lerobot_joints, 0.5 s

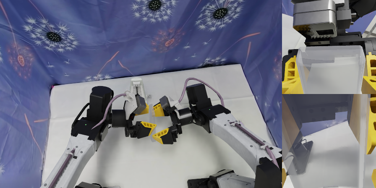R joints 13 82 42 -21 -77 -37, 219 -11 173, -12 97 -19, 92 4 -39, 93. L joints -17 72 43 -12 67 20, 231 0 213, 2 -97 -26, -95 -10 30, 60. Camera 39 46 796, 44 -3 -90, -8 -100 -1
{"right_j1.pos": 13.4, "right_j2.pos": 81.6, "right_j3.pos": 42.2, "right_j4.pos": -21.3, "right_j5.pos": -76.9, "right_j6.pos": -36.5, "right_grip.pos": 98, "left_j1.pos": -17.2, "left_j2.pos": 71.8, "left_j3.pos": 43.4, "left_j4.pos": -12.4, "left_j5.pos": 66.8, "left_j6.pos": 20.1, "left_grip.pos": 64}

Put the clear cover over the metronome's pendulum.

{"right_j1.pos": 1.6, "right_j2.pos": 85.7, "right_j3.pos": 50.3, "right_j4.pos": -57.9, "right_j5.pos": -77.3, "right_j6.pos": -71.8, "right_grip.pos": 100, "left_j1.pos": -17.7, "left_j2.pos": 68.8, "left_j3.pos": 40.4, "left_j4.pos": -6.9, "left_j5.pos": 61.6, "left_j6.pos": 14.3, "left_grip.pos": 58}
